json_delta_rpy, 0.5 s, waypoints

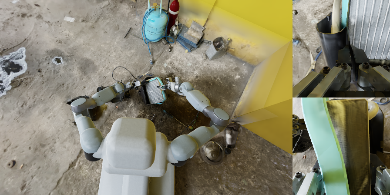R 559 -141 241, 29 66 -69, 46 -73 -50, 44. L 596 2 200, 45 -70 -56, -90 -36 -26, 4. Camera 12 -43 1502, 32 1 -95, 6 -100 1

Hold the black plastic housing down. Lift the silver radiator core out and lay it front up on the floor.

{"right": {"position": {"x": 10.2, "y": -49.5, "z": 79.0}, "rotation": {"roll": 0.5, "pitch": -1.3, "yaw": -1.5}, "grip": 0.00}, "left": {"position": {"x": 0.2, "y": 0.2, "z": -0.1}, "rotation": {"roll": 0.4, "pitch": 0.0, "yaw": 0.4}, "grip": 0.00}}
